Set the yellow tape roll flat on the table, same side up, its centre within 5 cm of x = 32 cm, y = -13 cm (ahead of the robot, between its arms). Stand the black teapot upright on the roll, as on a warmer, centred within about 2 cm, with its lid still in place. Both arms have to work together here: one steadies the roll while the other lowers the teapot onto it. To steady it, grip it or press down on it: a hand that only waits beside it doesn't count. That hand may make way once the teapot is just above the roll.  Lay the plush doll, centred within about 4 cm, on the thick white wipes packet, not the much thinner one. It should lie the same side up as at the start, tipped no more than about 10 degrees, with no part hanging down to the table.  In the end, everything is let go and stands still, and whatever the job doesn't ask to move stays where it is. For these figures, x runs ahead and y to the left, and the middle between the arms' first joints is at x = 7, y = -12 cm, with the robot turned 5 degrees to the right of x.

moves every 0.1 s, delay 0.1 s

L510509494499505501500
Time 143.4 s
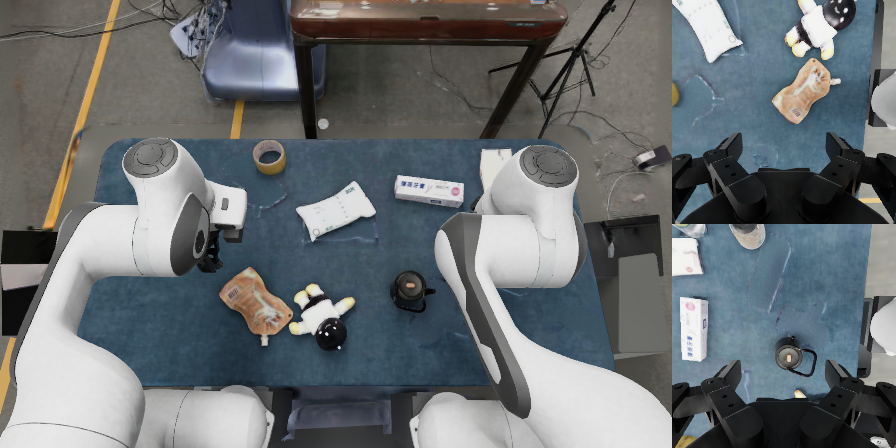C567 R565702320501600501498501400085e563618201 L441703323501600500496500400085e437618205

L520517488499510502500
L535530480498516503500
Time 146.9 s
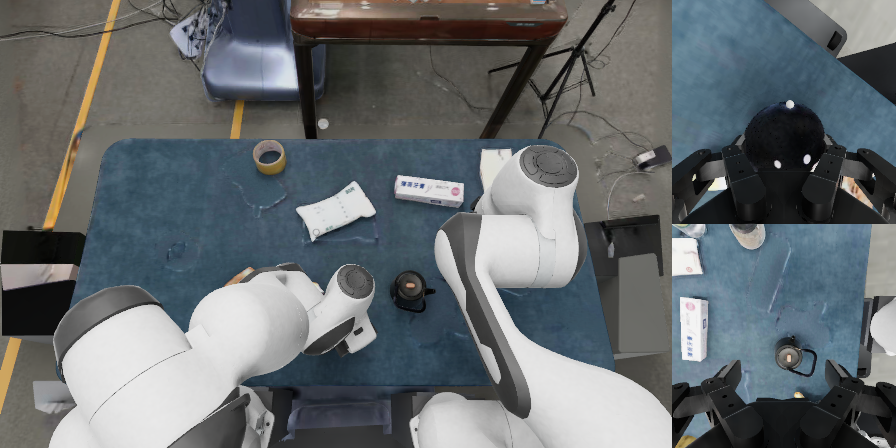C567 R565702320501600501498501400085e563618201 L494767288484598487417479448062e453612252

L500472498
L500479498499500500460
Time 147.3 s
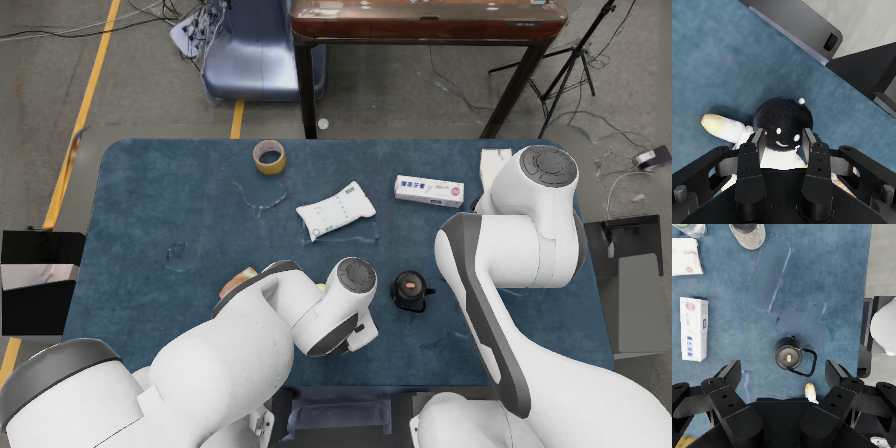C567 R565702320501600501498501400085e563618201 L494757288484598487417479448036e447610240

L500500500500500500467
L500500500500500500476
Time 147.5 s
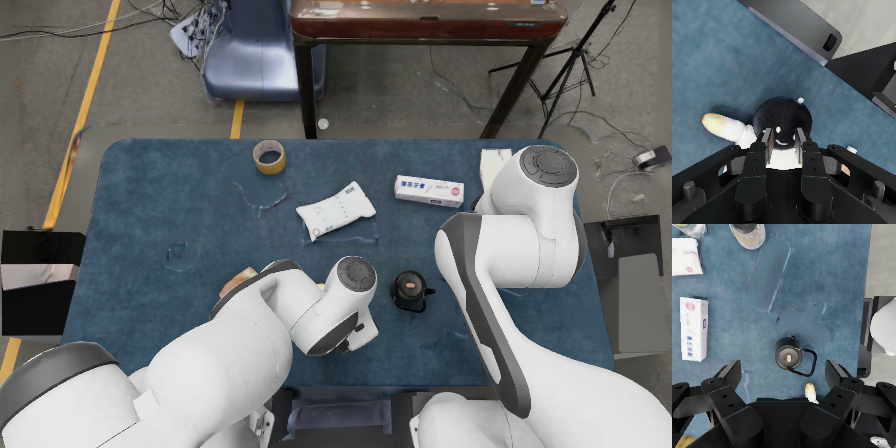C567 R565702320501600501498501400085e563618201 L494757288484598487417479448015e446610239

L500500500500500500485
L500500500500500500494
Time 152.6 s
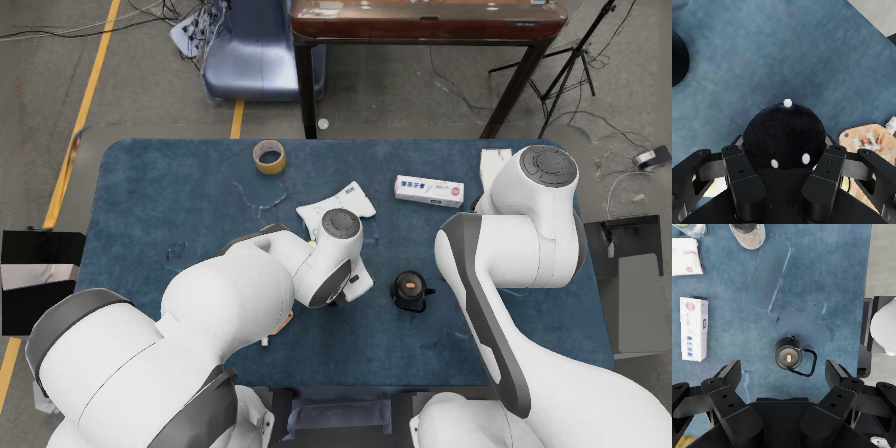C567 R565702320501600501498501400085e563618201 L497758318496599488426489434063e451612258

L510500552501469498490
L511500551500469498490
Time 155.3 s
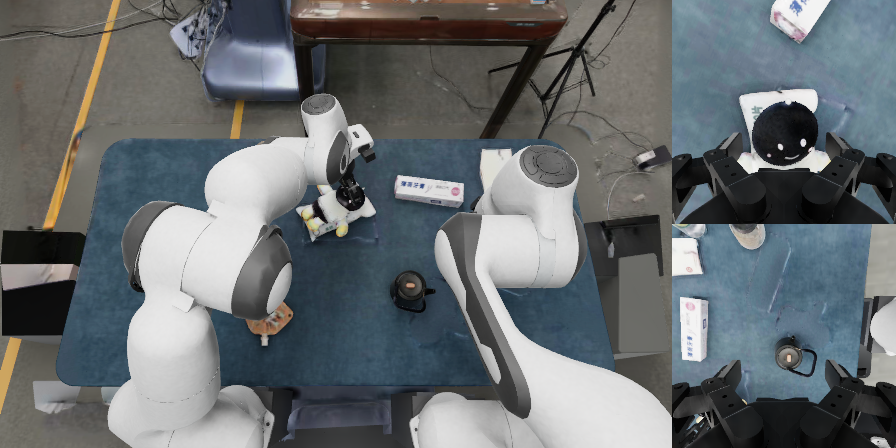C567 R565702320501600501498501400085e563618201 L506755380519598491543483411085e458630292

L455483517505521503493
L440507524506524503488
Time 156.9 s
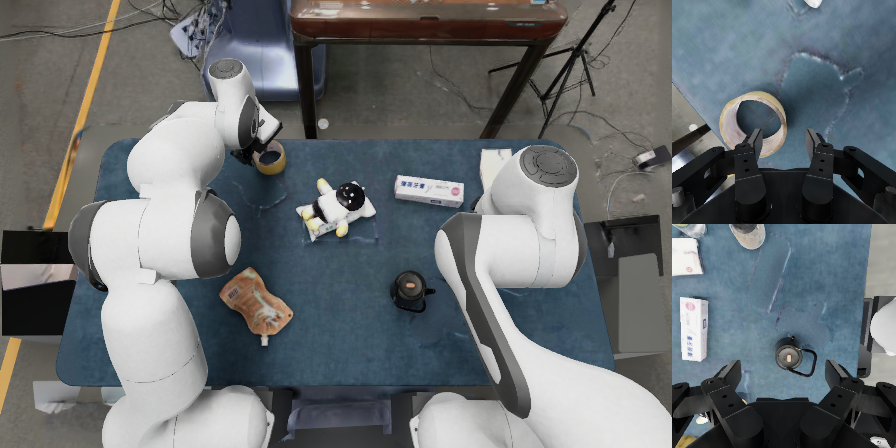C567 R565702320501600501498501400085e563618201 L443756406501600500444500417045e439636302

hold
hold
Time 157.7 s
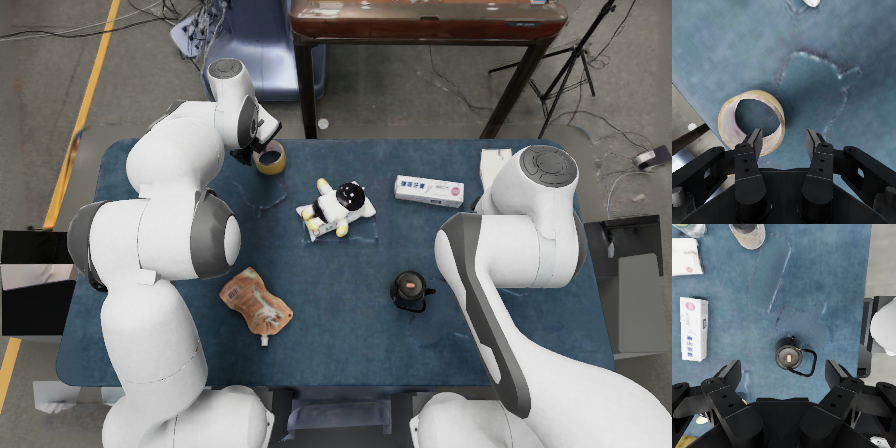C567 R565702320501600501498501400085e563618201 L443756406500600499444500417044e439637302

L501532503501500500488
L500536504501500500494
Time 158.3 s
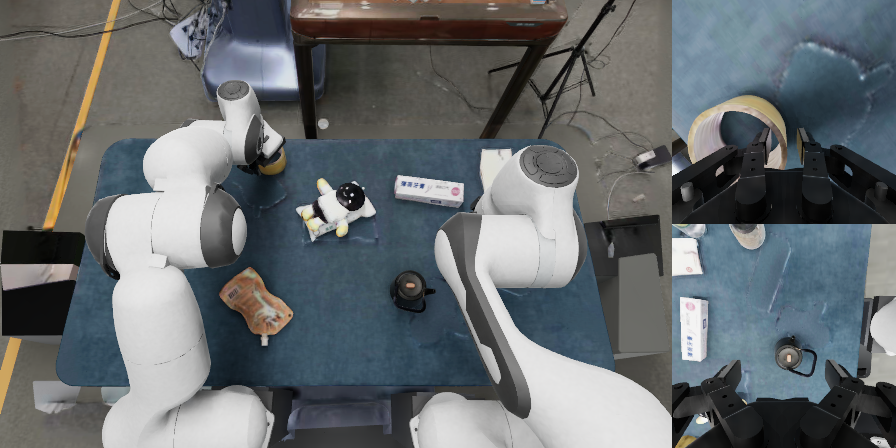C567 R565702320501600501498501400085e563618201 L443772406500600500444500417027e439644308

L499500502500500500475
L500501501500500500484
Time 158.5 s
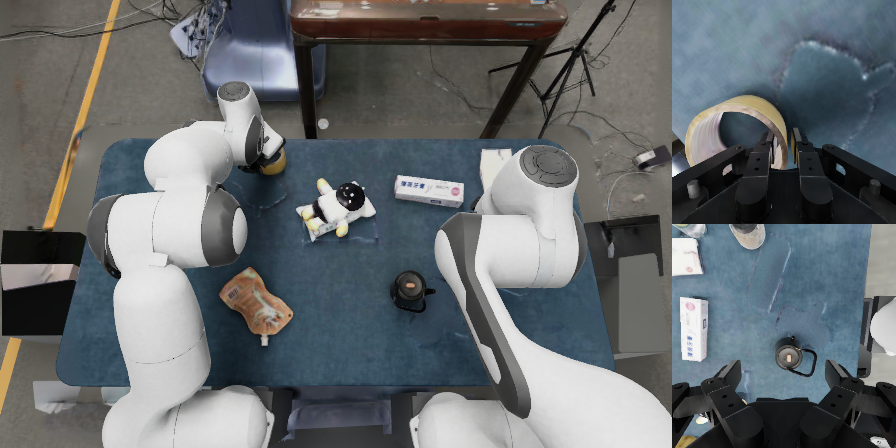C567 R565702320501600501498501400085e563618201 L443773406500600500444500417012e439644308

L500502500500500500492
L500503500500500500493
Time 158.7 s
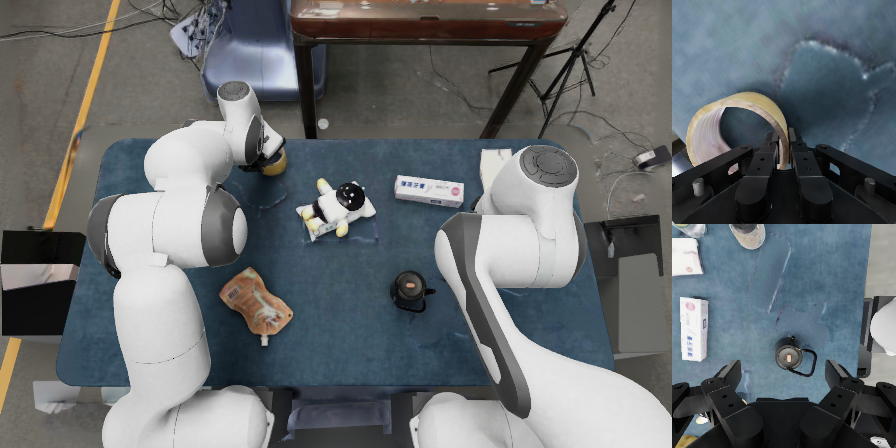C567 R565702320501600501498501400085e563618201 L443773406500600500444500417007e439644308

L500491500500500500493
L500479500
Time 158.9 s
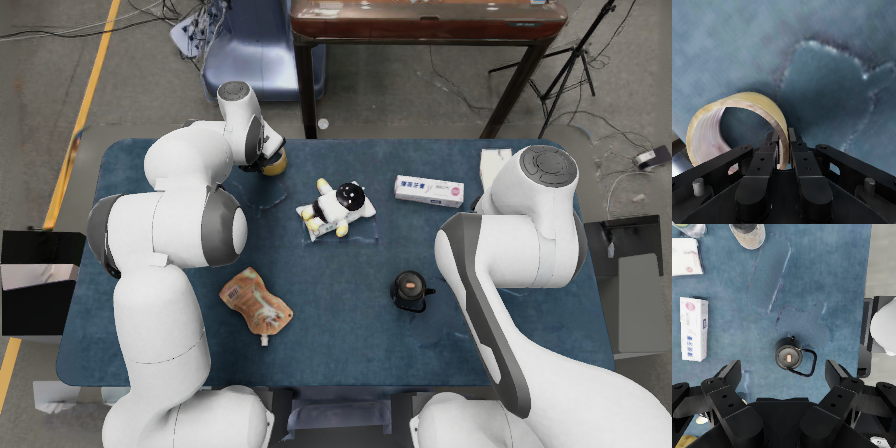C567 R565702320501600501498501400085e563618201 L443773406500600500444500417007e439644308

L500470500
L500470499
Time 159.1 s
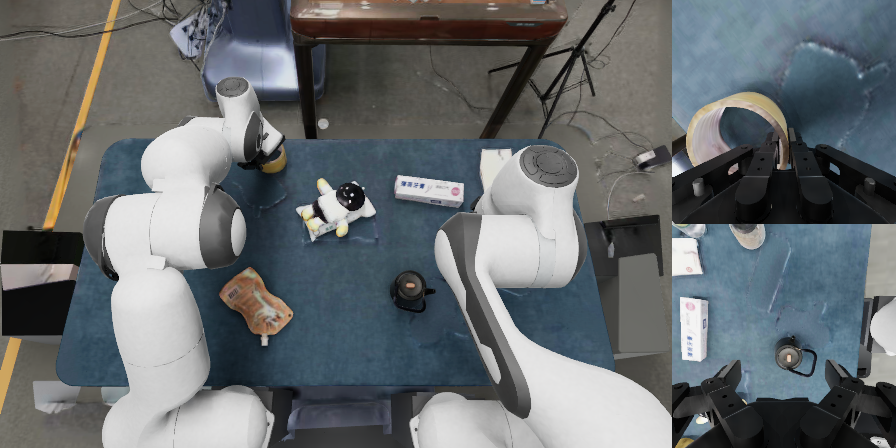C567 R565702320501600501498501400085e563618201 L443767407500600500444500417007e439642306

L500487499
hold
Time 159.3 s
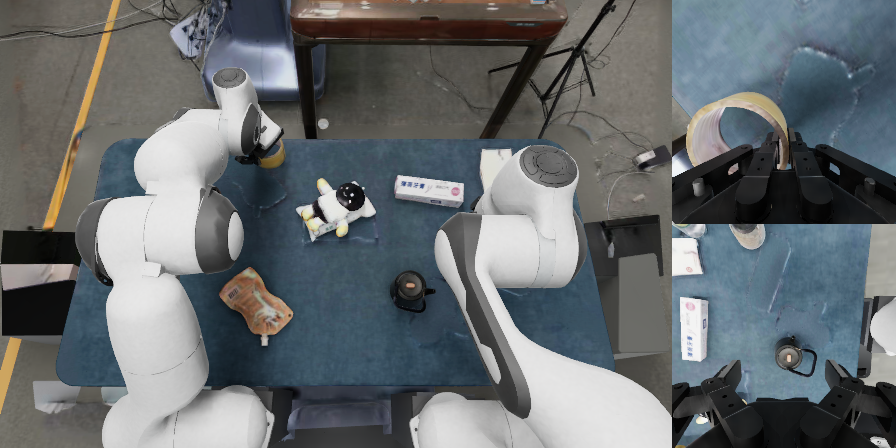C567 R565702320501600501498501400085e563618201 L443762406500600500444500417007e439639304

L500503500
L500501502
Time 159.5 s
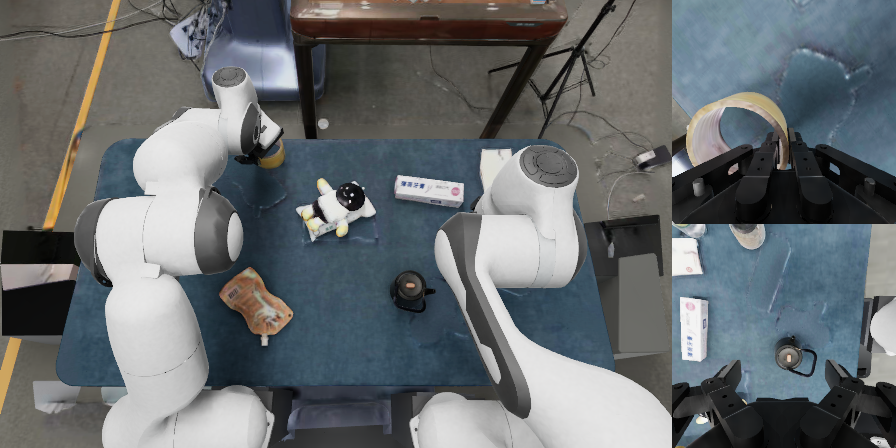C567 R565702320501600501498501400085e563618201 L443762406500600500444500417007e439639304

hold
hold
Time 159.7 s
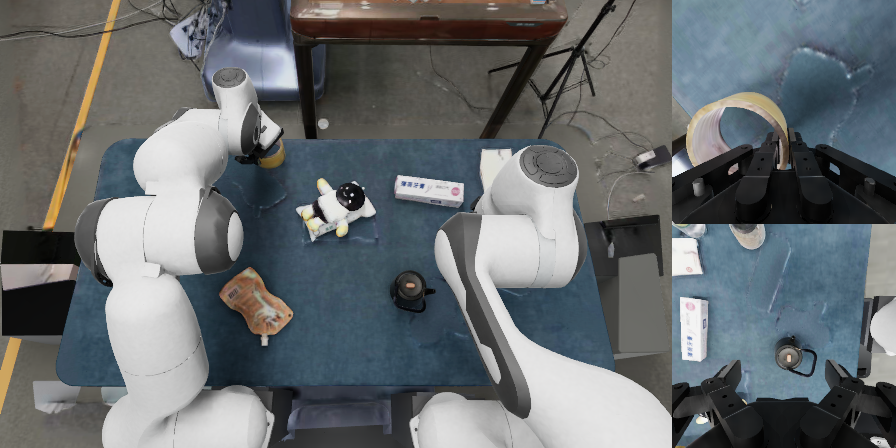C567 R565702320501600501498501400085e563618201 L443762406500600500444500417007e439639304

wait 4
L504494490500501500493
L509487480
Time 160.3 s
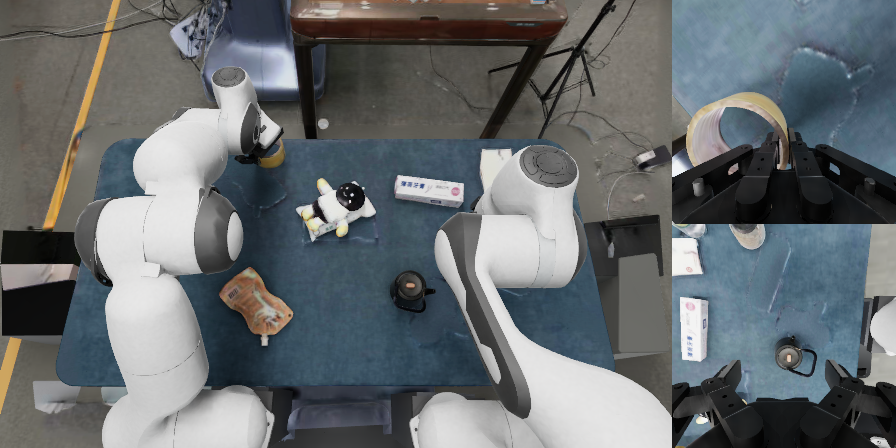C567 R565702320501600501498501400085e563618201 L444762406500600500443500418007e439638303

L516476464500502501493
L519470457500503501493
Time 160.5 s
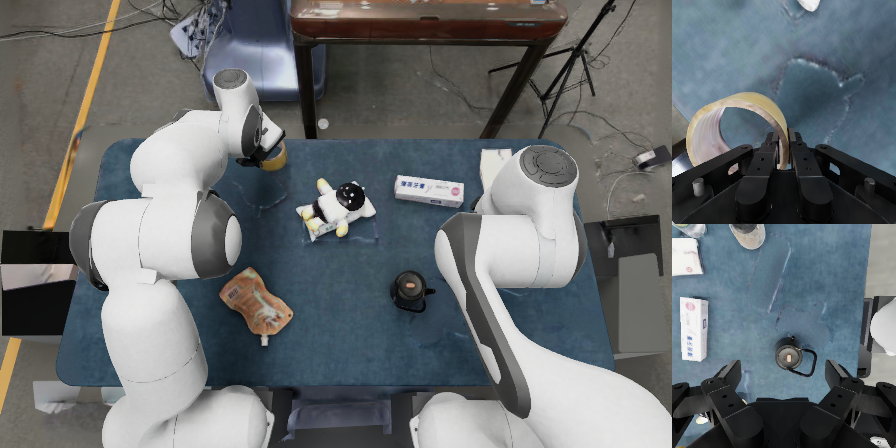C567 R565702320501600501498501400085e563618201 L447757400500600500442500418007e440633298

L522471449500504501493
L522474447501504500493
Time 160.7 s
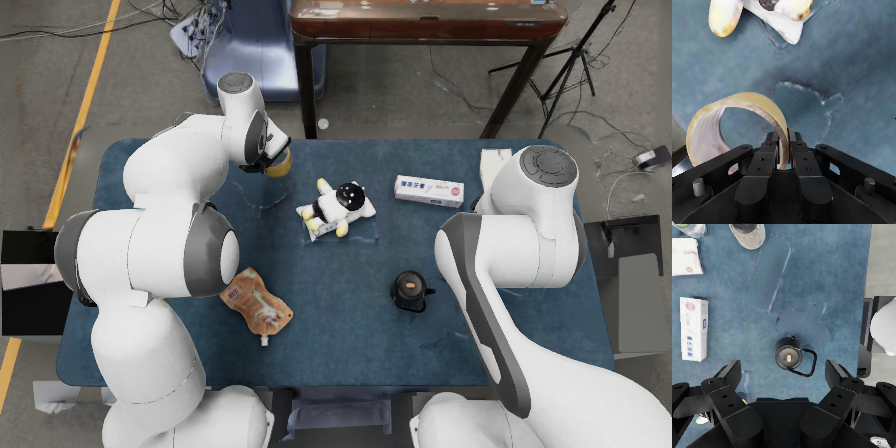C567 R565702320501600501498501400085e563618201 L451752392500600499440499420007e441628292

L523481444501504500493
L524486443501503500493
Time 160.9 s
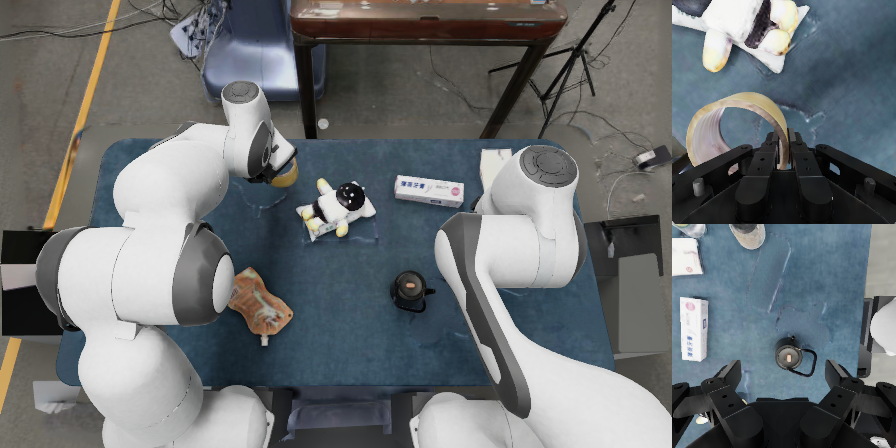C567 R565702320501600501498501400085e563618201 L455747382500600499438500422007e442621283

L525492442501503500493
L525496442501504500493
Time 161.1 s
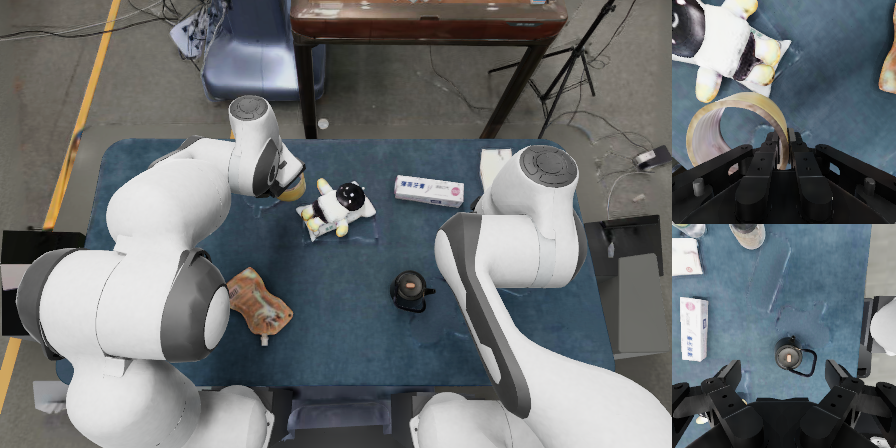C567 R565702320501600501498501400085e563618201 L461745370500600499435500424007e443617274

L525499442501504500493
L526500442500504500493
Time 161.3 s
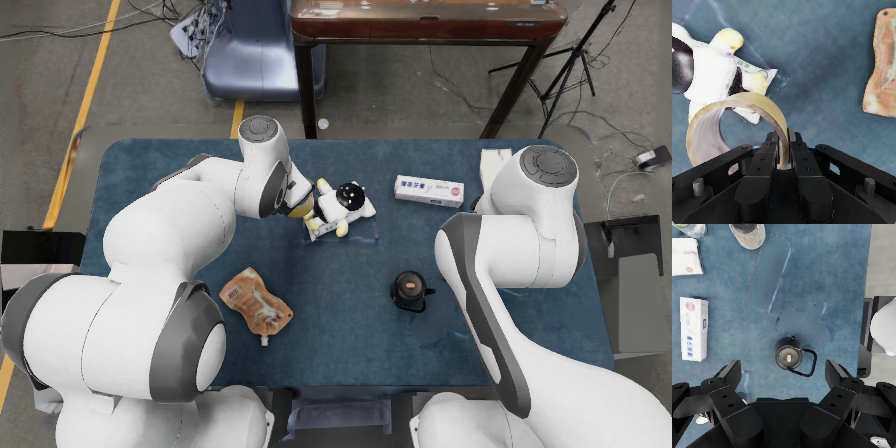C567 R565702320501600501498501400085e563618201 L466744358500600499433500426007e444613265

L526501442501504500493
L525502442501503500493
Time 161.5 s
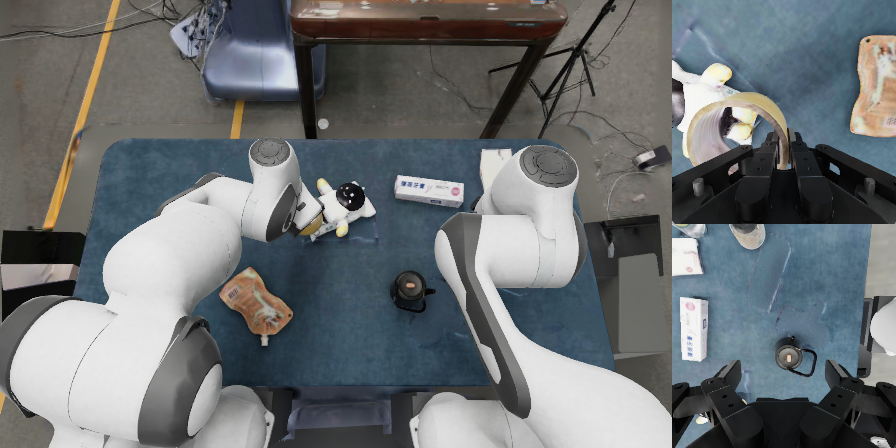C567 R565702320501600501498501400085e563618201 L474744344500600499430499429007e444611255

L524508444501503500493
L524514444500504500493
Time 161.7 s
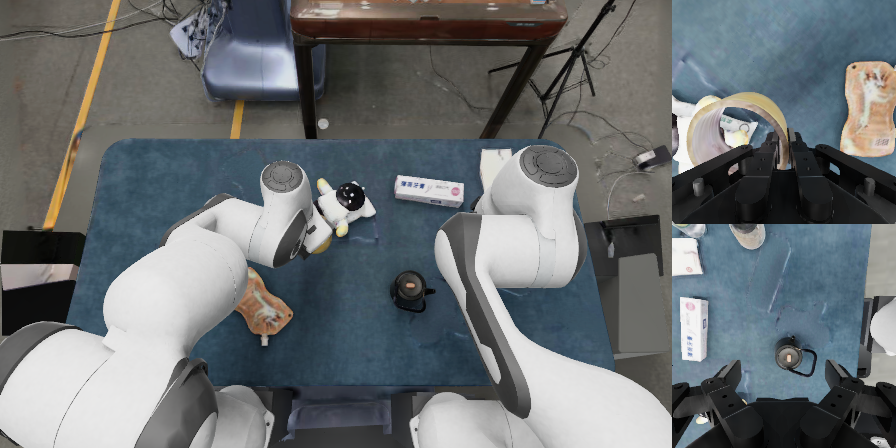C567 R565702320501600501498501400085e563618201 L477745335500600500429499430007e445610249

L525522447501504499493
L524526448501503499493
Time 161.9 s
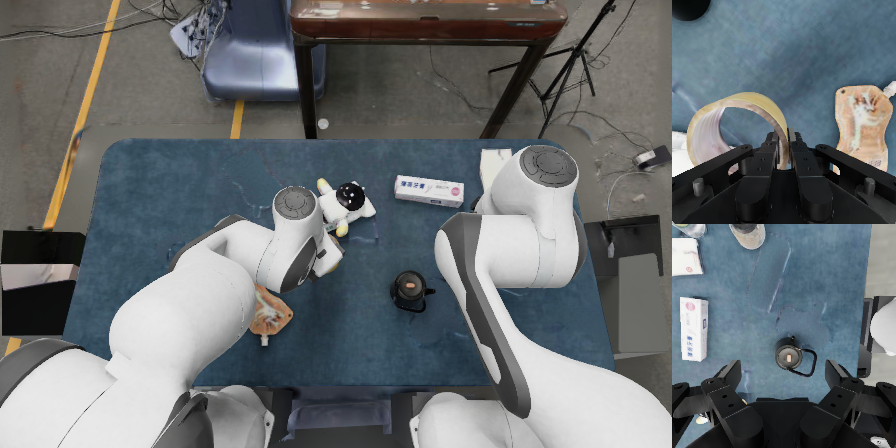C567 R565702320501600501498501400085e563618201 L483748324499600499426499433007e445610244

L521530451501503500493
L521531454501503500493
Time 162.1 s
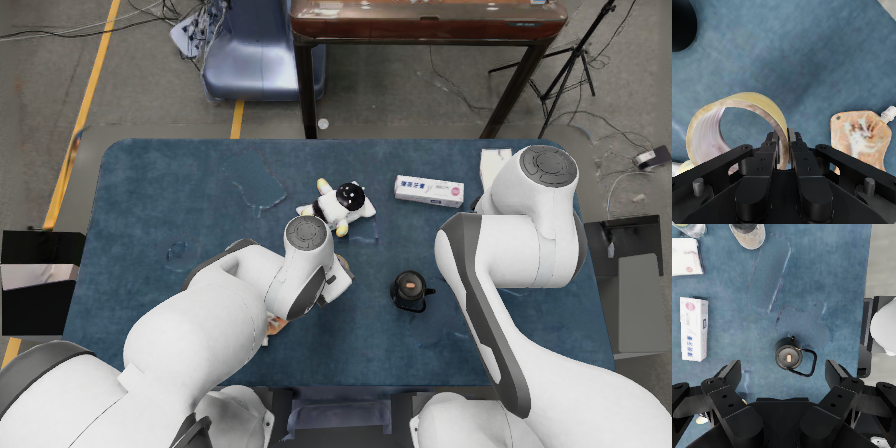C567 R565702320501600501498501400085e563618201 L489755310499600500424499435007e447610243

L515534471
L507535485
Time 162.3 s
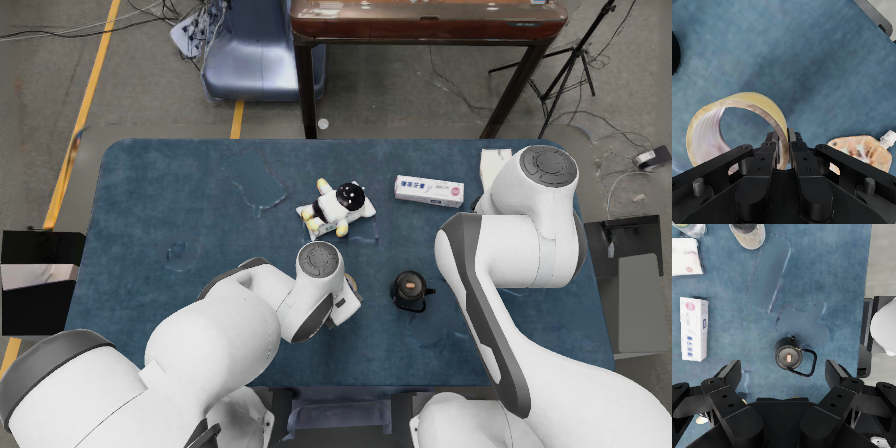C567 R565702320501600501498501400085e563618201 L492760304500600500423500436007e448610246

L500528499
L500521501
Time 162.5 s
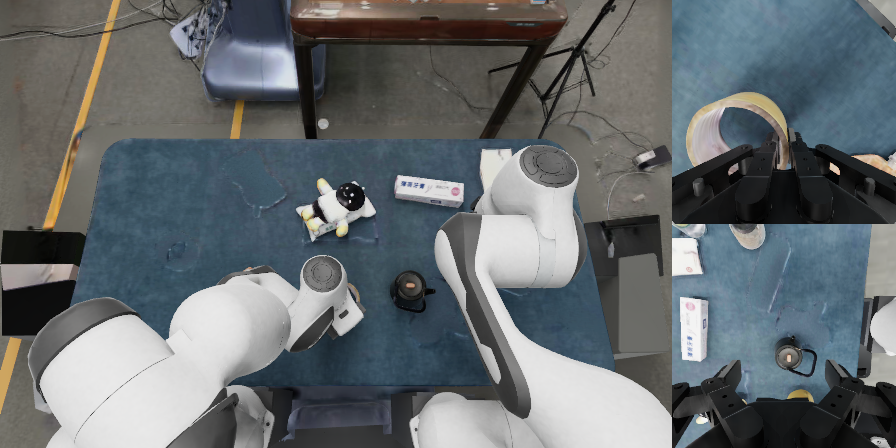C567 R565702320501600501498501400085e563618201 L493767302500600500423500436007e452612253

L500511501
L500509500
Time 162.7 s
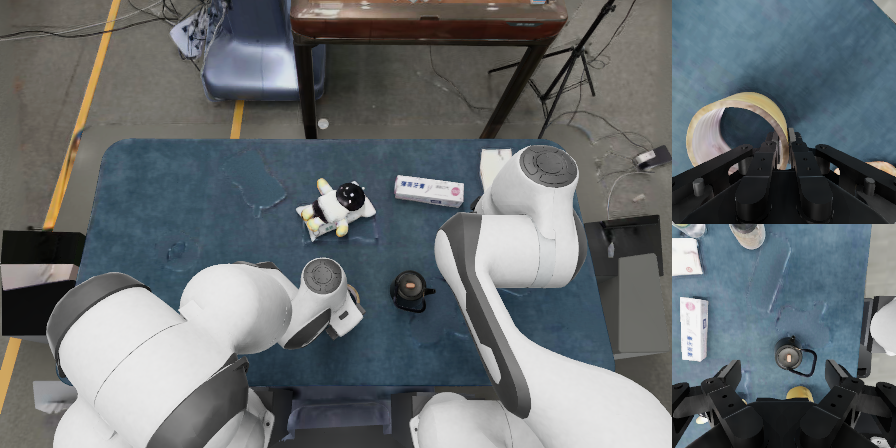C567 R565702320501600501498501400085e563618201 L493771302500600500423500436007e453613261

L499505500
hold
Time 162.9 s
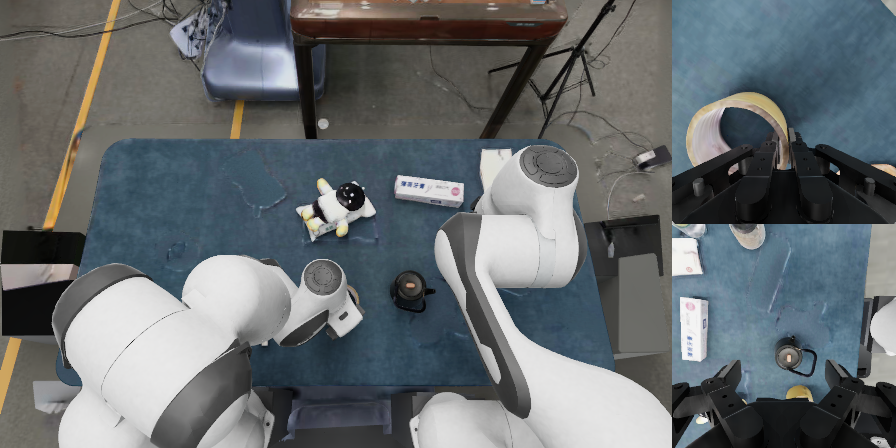C567 R565702320501600501498501400085e563618201 L493772302500600500423500436007e453614262

hold
hold
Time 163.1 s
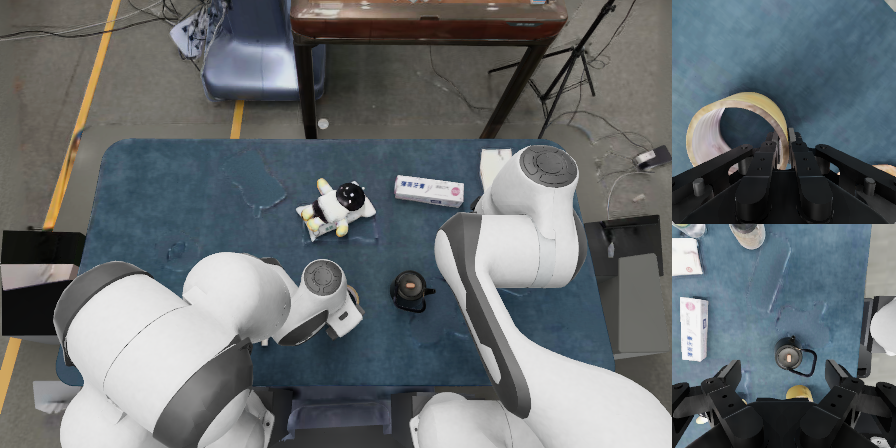C567 R565702320501600501498501400085e563618201 L493773302500600500423500436007e453614263

R494510496499501498495 L500500500500500500521
R487519492499503495495 L500499500500500500521
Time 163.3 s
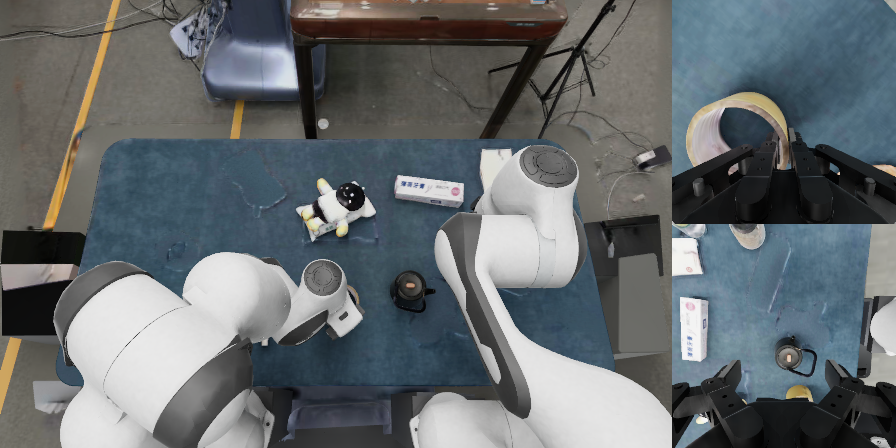C567 R565702320501600501498501400084e563618201 L493773302500600500423500436008e453614263

R478533488498504491488 L500499500500500500519
R474539486499505489492 L500499500500500500511
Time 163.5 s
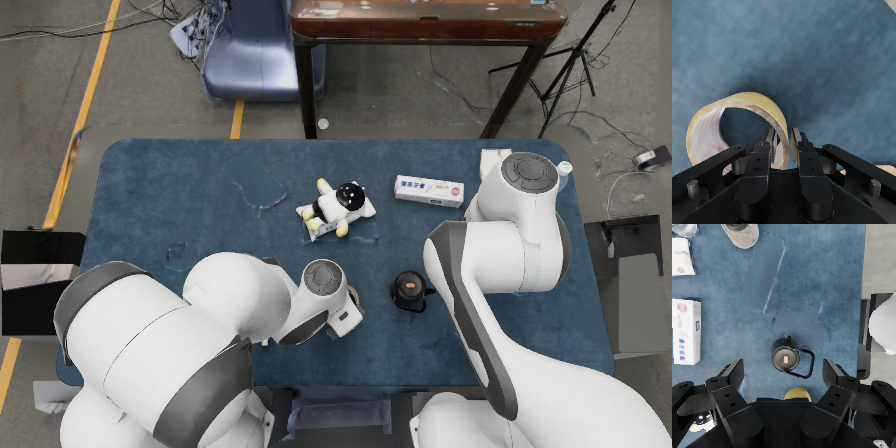C567 R562707317505600499495499400079e562618201 L493773302500600500423500436021e453614263

R472544483498505489485 L500485499
R471546483499506488491 L499471499
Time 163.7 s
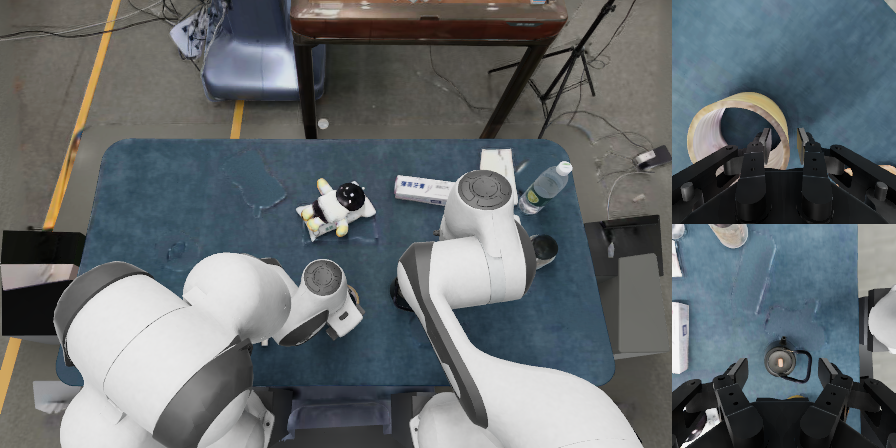C567 R556715314513599497492499400070e561618201 L493772302500600500423500436028e453613261

R470546484499506488483 L497463504494500494508
R469546484499505488490 L496466508488499488508
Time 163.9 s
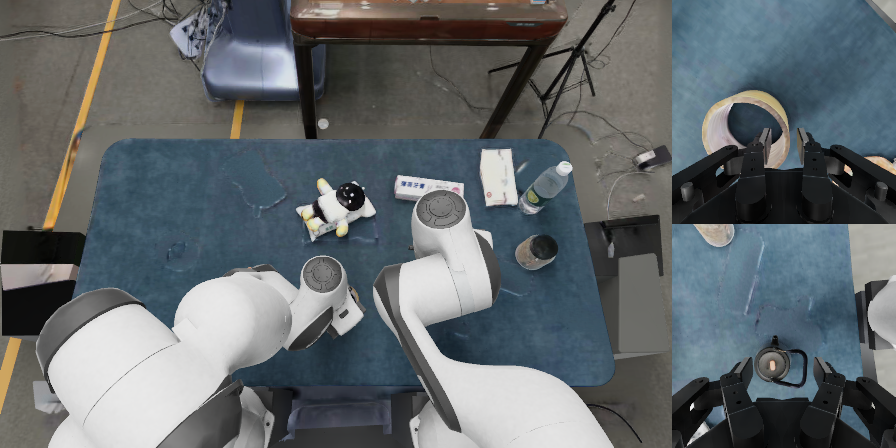C567 R551725310522598496487498401061e559617205 L493765302501600500423500436029e451611252

R471543485499505489484 L497486516479497479517
R473541486499505489492 L496498520476496475512
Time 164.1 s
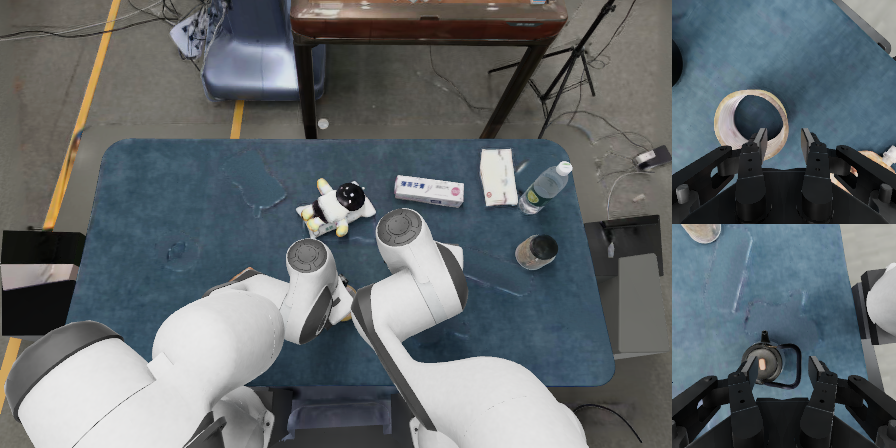C567 R544734306530595494484499401051e556614211 L492760304511599490425502434037e448610247

R479531490500504491490 L496510521476496475522
R484524494500503494500 L496509522476497476513
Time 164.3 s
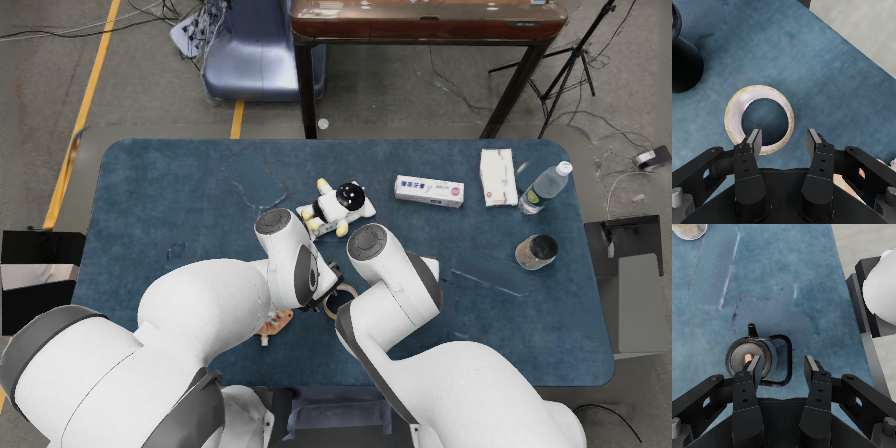C567 R539742303536593492480499402043e553612219 L491760308529592473427503431047e447611255

R493510499500502497500 L498504522476498476524
R498503500 L496504523475498477517
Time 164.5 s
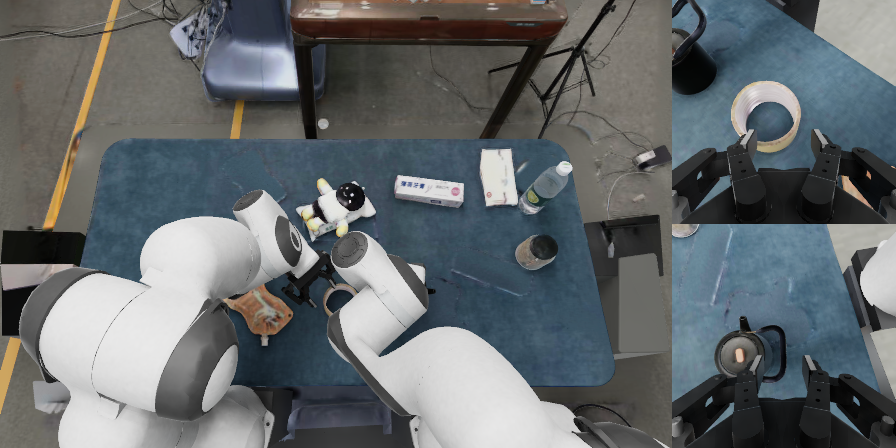C567 R536747301540591491478500402040e552611225 L490761312548576456430503429063e447617273

R501498502 L496513521476497478521
R501499501 L499518519477498479513
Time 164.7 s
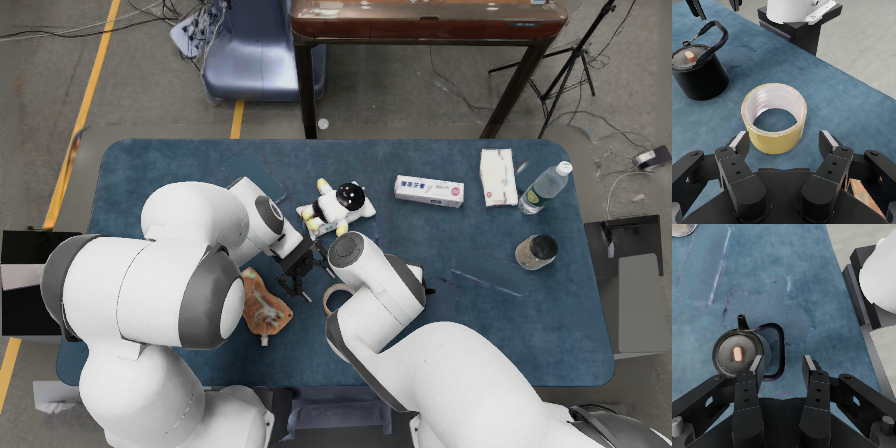C567 R536747302540591491478500403040e551611226 L489763315558563447432502427072e445622284

L504525509486499487512
L506527502494500494505
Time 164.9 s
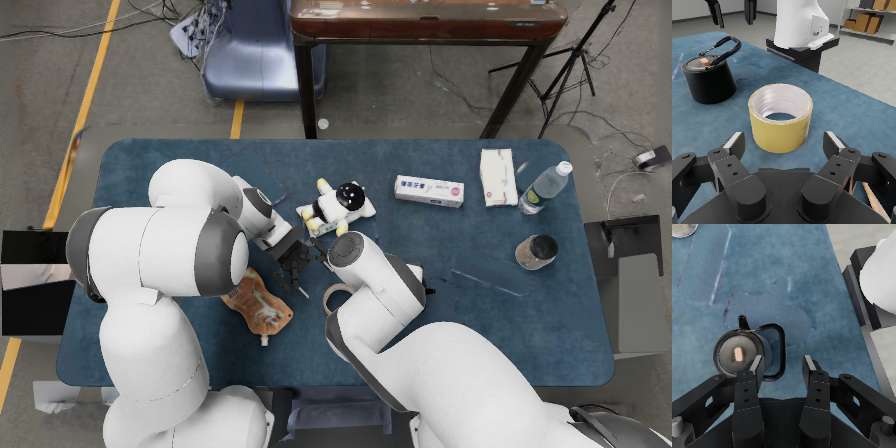C567 R536747302540591491478500402040e551611226 L488767318566546440433500426082e443632297

L506514497
L503502499
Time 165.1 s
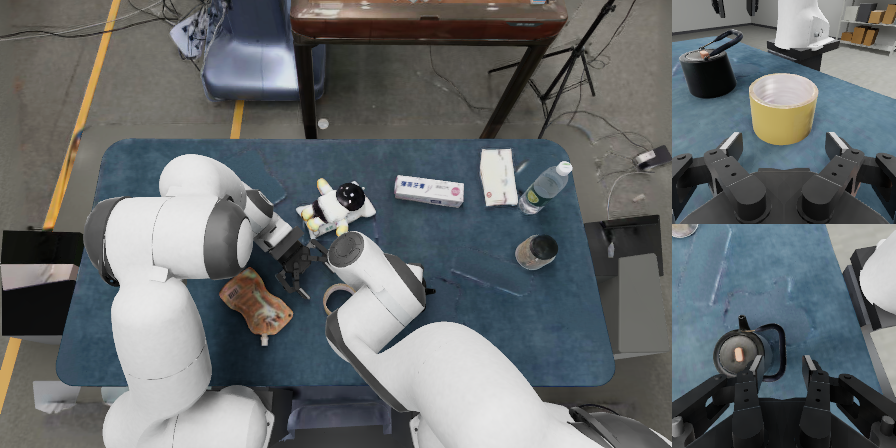C567 R536746302540591491478500402040e551611226 L491773317567542439432500426085e443638303

L498499503
L499499502
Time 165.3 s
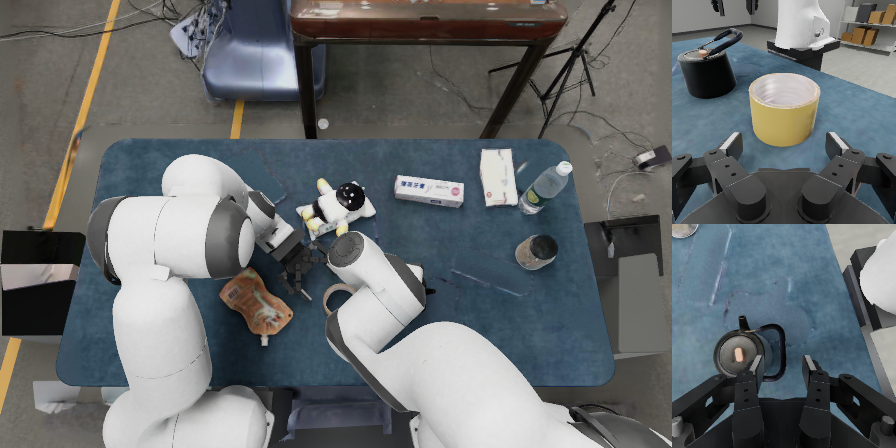C567 R536747302540591491478500402040e551611226 L490772318567542439433500426085e443638303

hold
hold
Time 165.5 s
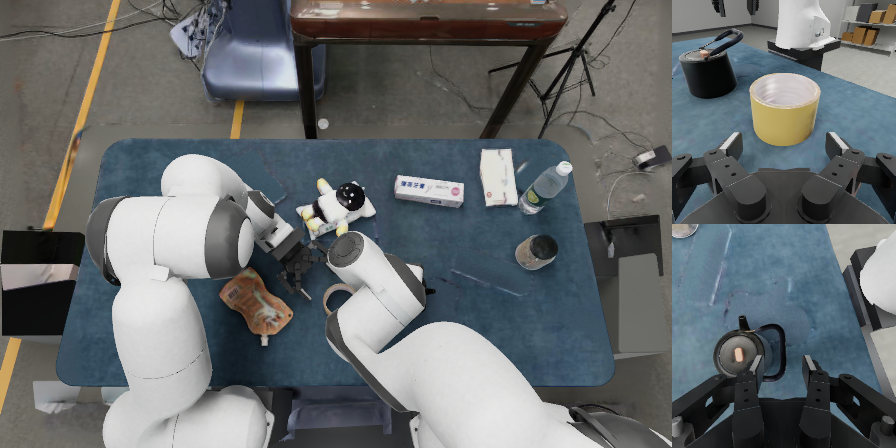C567 R536747302540591491478500402040e551611226 L490772318567542439433500426085e443638303

R504507502500501500493 L505503495
R508515503500503500493 L511505489
R510522503500502501493 L515506486
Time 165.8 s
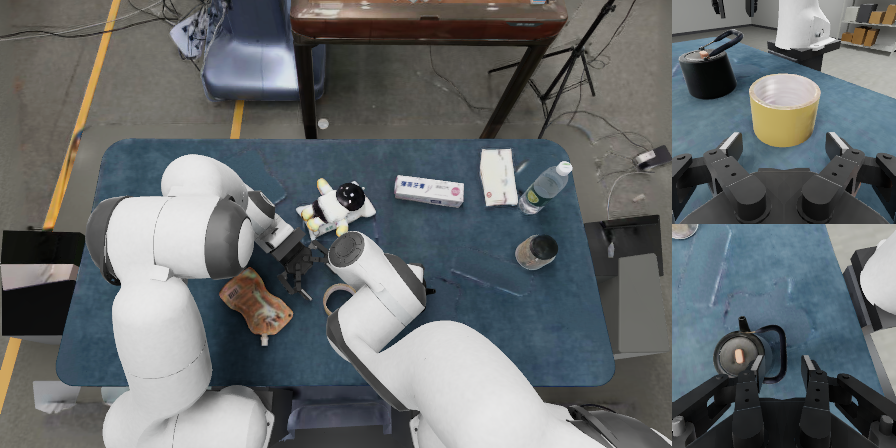C567 R537748302540591491477500403035e551611228 L491773317567542439433500426085e444638303

R509523501 L515505487
R507519499 L512501490
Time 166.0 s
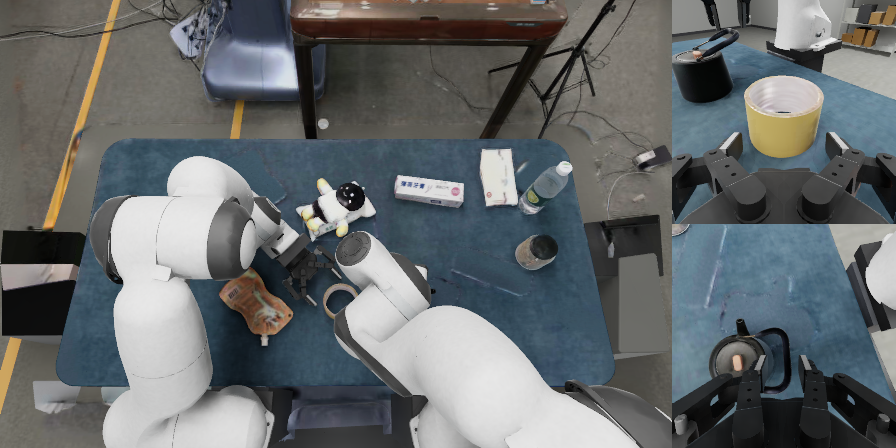C567 R540754303539591490476499403031e551611234 L495774313567542439433500426085e445638303

R506518498 L510500490
R504511500501501500487 L506500494
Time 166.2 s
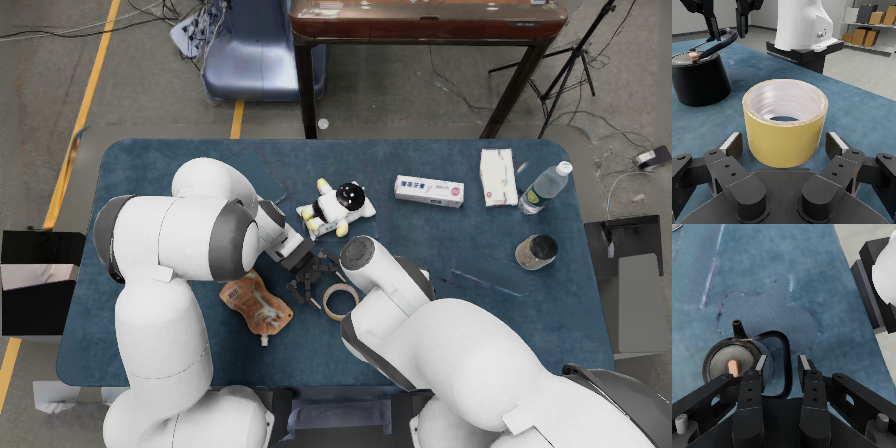C567 R541756302539591490476500403031e551610237 L497774312567541439433500426085e446638302

R502506500500501500487 L503501498
R500491505502500505490 L501500500501500500460
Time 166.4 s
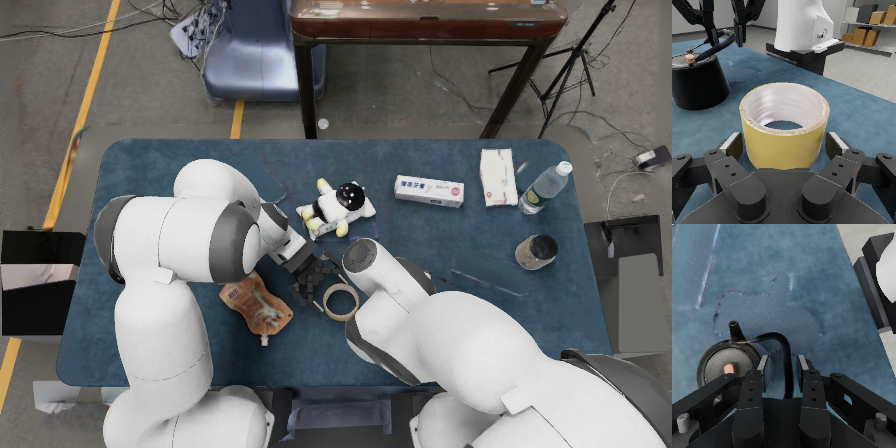C567 R542758302539591490475500403024e551610239 L498774311567542439433500426085e446637302

R500482510503500510500 L501500500501500500460
R502476515504500515500 L501500499500500501460
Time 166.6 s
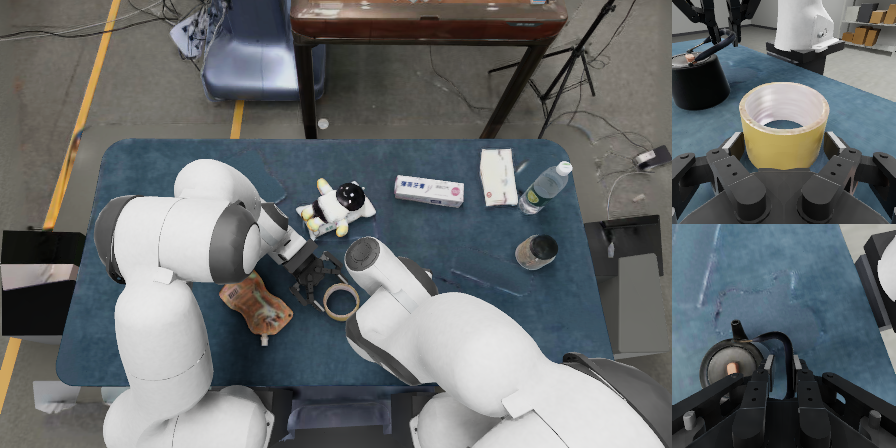C567 R542756304535593491475500403018e551610236 L498774311567542439433500426080e446637302

R503479514504500515500 L501500499500500501460
R502484518504500516500 L500501499500500500460
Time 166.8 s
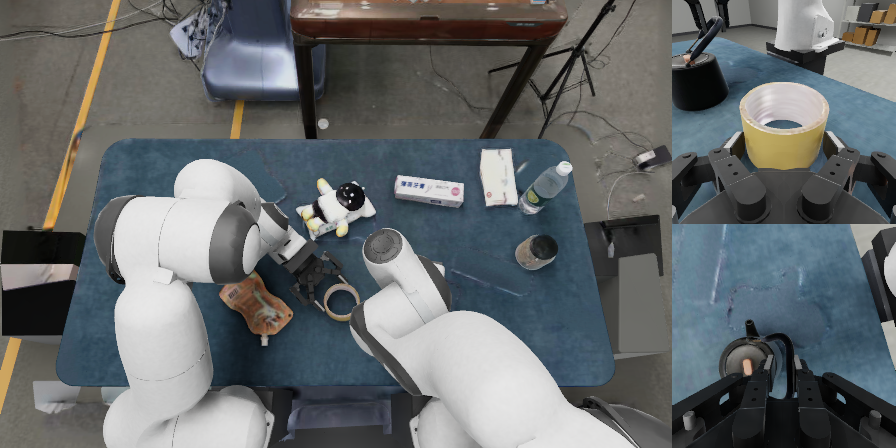C567 R542751307526596494475501403018e553611228 L498774311567542439433500426079e446637302

R504486521504499516500 L500501499500500500460
R504490521503500515500
